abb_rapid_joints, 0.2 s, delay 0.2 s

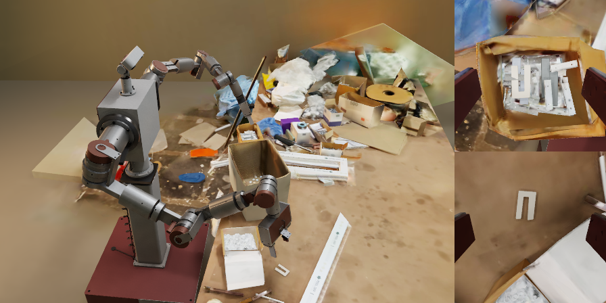R joints 160 -77 -94 -54 8 112 25, 673 -425 150, 20 -4 -98, -51 -86 -7, 84. L joints -145 -28 166 -124 -44 80 -78, 506 509 168, 38 11 -92, 26 -97 0, 76. Camera 584 -1497 1311, -9 82 -56, 99 10 0
T_ROB_R: MoveAbsJ [159.9,-76.9,-93.8,-54.0,8.3,112.0,24.8], vmax, fine, tool0;
T_ROB_R: g_MoveTo 84.0;
T_ROB_L: MoveAbsJ [-145.0,-28.1,165.6,-123.6,-44.3,79.8,-78.5], vmax, fine, tool0;
T_ROB_L: g_MoveTo 75.6;

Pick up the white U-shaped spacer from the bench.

T_ROB_R: MoveAbsJ [163.2,-80.5,-93.4,-44.1,0.9,108.2,30.0], vmax, fine, tool0;
T_ROB_L: MoveAbsJ [-144.5,-28.1,165.6,-123.7,-43.9,79.9,-78.8], vmax, fine, tool0;
T_ROB_L: g_MoveTo 75.9;
